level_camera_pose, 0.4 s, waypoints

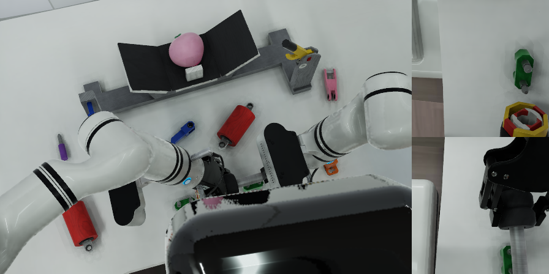R 112 865 275, -33 94 3, -28 -13 95, 14. L 36 862 253, 46 88 9, -28 5 96, 42. Camera 922, 0 93 37, 100 0 0
R528716319467594503472487595014 L509716313546588509472505596042

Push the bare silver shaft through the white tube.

R524715317465594503472487595000 L512714314550586510472505596000
